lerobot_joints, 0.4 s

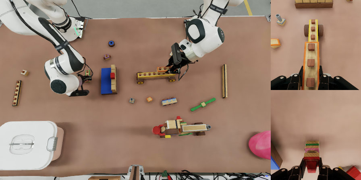R joints -5 29 25 -117 -1 113 18, 404 -339 54, -54 -2 -84, 7 -100 -2, 31. L joints -30 2 -4 -147 -72 154 119, 388 217 124, 4 -54 -84, -100 -5 -2, 32. Camera 830 28 933, -35 -2 -94, 0 100 -2
{"right_j1.pos": -4.8, "right_j2.pos": 29.3, "right_j3.pos": 25.3, "right_j4.pos": -116.7, "right_j5.pos": -1.5, "right_j6.pos": 113.4, "right_j7.pos": 18.2, "right_grip.pos": 34, "left_j1.pos": -30.2, "left_j2.pos": 2.4, "left_j3.pos": -4.2, "left_j4.pos": -147.3, "left_j5.pos": -72.3, "left_j6.pos": 154.3, "left_j7.pos": 119.1, "left_grip.pos": 36}

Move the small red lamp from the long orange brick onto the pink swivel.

{"right_j1.pos": -4.3, "right_j2.pos": 30.2, "right_j3.pos": 24.9, "right_j4.pos": -116.8, "right_j5.pos": -1.9, "right_j6.pos": 114.0, "right_j7.pos": 19.1, "right_grip.pos": 0, "left_j1.pos": -30.2, "left_j2.pos": 2.4, "left_j3.pos": -4.2, "left_j4.pos": -147.3, "left_j5.pos": -72.3, "left_j6.pos": 154.3, "left_j7.pos": 119.1, "left_grip.pos": 0}
